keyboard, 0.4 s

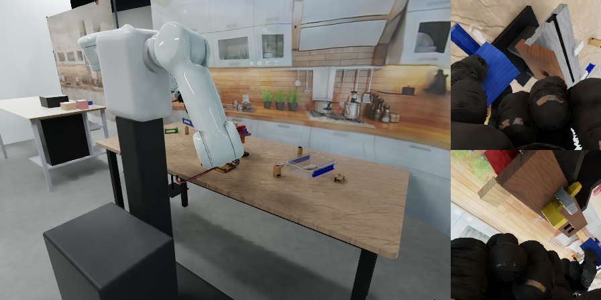R -23 324 1154, 15 59 79, 7 80 -60, 68, tips -31 -111 196, -30 -195 196, 6 -121 123, 17 -127 123, 27 -118 106. L -149 322 1351, 29 94 18, 58 -3 -81, 28, tips -5 117 196, -12 159 200, 3 115 136, 20 117 137, 34 114 113. Camera 485, 0 34 94, 100 0 0

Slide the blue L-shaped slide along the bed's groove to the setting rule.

L> d31 r6 w46 k2 e1 j2 x28
